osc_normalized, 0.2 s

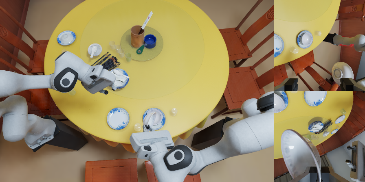R -60 -41 418, 88 33 -35, -16 89 42, 5. L 126 149 434, -30 -69 -65, 2 -69 72, 58. Camera -225 -5 1264, 39 2 -92, 1 -100 -1

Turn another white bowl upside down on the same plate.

[-0.014, -0.041, 0.092, 0.119, 0.005, -0.032, 1.00, -0.081, -0.118, 0.078, -0.073, -0.012, -0.072, -0.52]
